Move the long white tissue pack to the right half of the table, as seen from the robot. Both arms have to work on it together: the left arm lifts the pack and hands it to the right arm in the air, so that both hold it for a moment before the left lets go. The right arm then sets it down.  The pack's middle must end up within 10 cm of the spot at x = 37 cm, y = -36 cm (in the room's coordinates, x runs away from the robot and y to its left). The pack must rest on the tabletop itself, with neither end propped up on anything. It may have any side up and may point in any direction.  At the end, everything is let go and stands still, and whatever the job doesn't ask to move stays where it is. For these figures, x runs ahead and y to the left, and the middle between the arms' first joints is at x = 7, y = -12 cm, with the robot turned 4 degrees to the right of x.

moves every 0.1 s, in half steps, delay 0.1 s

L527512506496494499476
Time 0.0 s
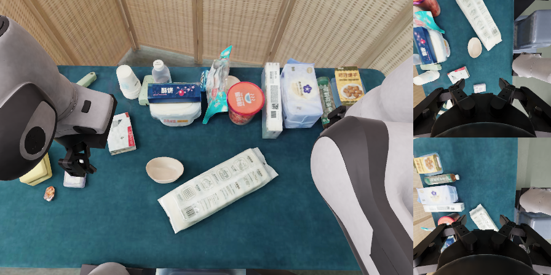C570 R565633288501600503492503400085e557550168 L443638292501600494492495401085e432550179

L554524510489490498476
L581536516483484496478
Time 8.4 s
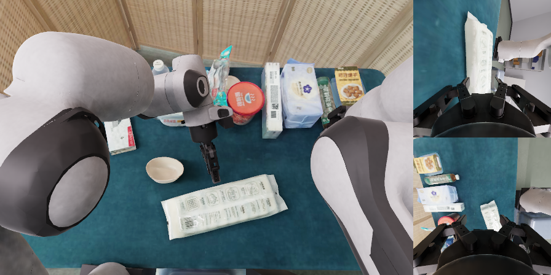C570 R565633288501600503492503400085e557550168 L508687289523558422516418445061e450564268

L447498486503510502500
L448498484503512502500
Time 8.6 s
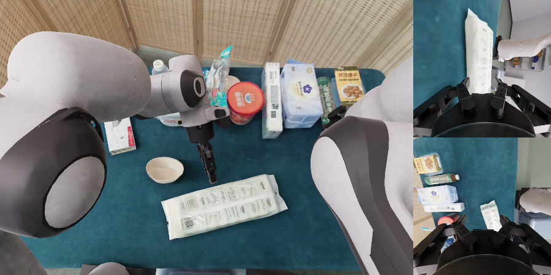C570 R565633288501600503492503400085e557550168 L506687289523558422516418445061e450563267

L448498484503512502500
L453498488503510502500
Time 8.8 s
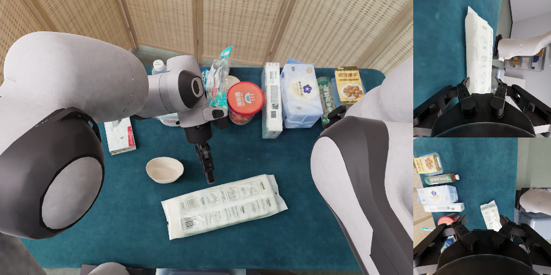C570 R565633288501600503492503400085e557550168 L505687289523558422516418445061e449563267

L459498489503510502500
L463498490503510502500
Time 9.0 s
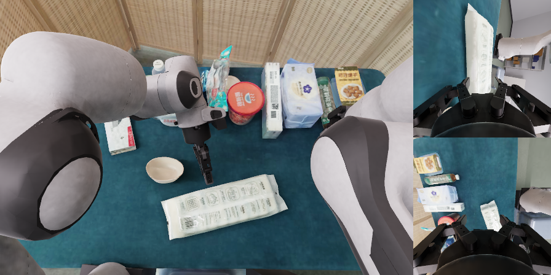C570 R565633288501600503492503400085e557550168 L503687288523558422517418445061e449562266

L466498489503510502500
L468498490502510501500
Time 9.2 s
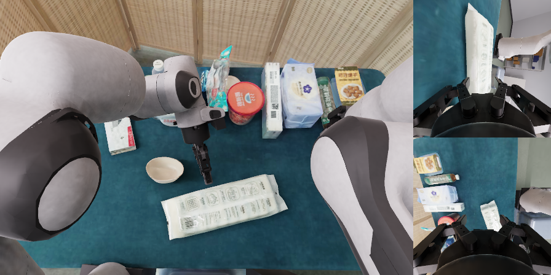C570 R565633288501600503492503400085e557550168 L503687288523558422517418445061e449562266

L468498490502510501500
L472498491503508499500
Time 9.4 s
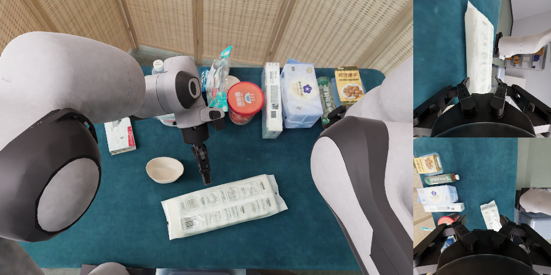C570 R565633288501600503492503400085e557550168 L502687288521558422516419444061e449562266

L482496495502506501500
L491496496
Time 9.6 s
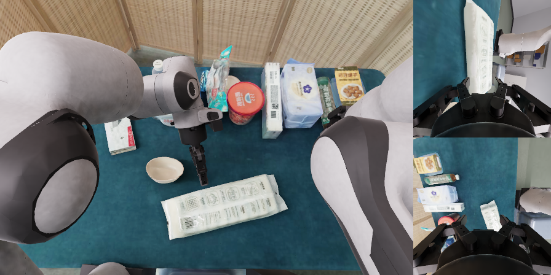C570 R565633288501600503492503400085e557550168 L500687287520559421515419443061e449562265

hold
hold
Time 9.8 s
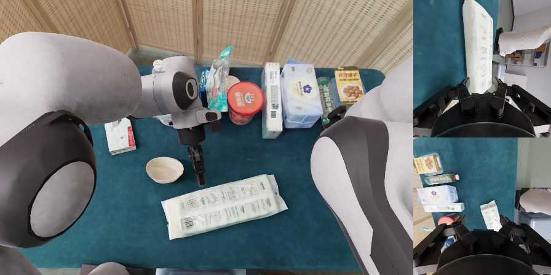C570 R565633288501600503492503400085e557550168 L499686287519559422515419443061e448561265

hold
L503504499
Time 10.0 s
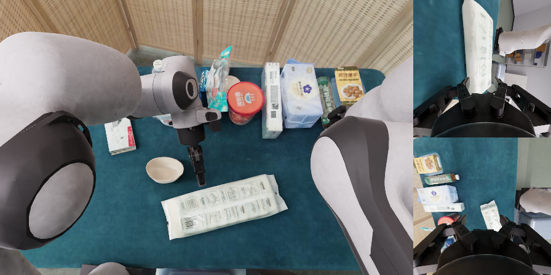C570 R565633288501600503492503400085e557550168 L499686287519559422515419443061e448561265

L503502499
L503502499
L503502499
L503502499
L503502499
L503502499
L502502501
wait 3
L504526486498498499500
L507550471497498498500
L511568459494496498500
L515576457495496497500
